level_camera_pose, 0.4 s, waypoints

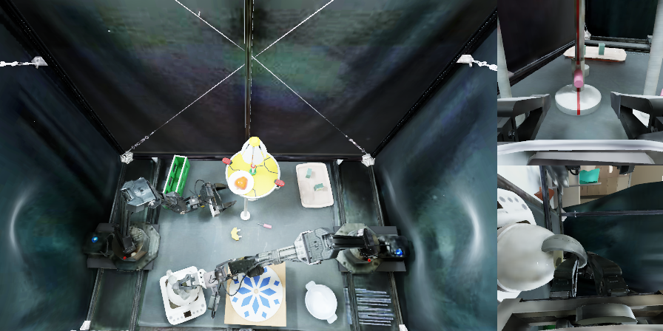R -246 1082 46, -94 10 -32, -9 -100 -3, 14. L -64 1179 424, 93 15 32, 33 0 -94, 66. Camera 1250, 1 90 43, 100 -1 0
R438770261406510468491400497014 L484795356593515532533500406066

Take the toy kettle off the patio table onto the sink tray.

R438768260406507468493400496000 L484794356593514533533500406067
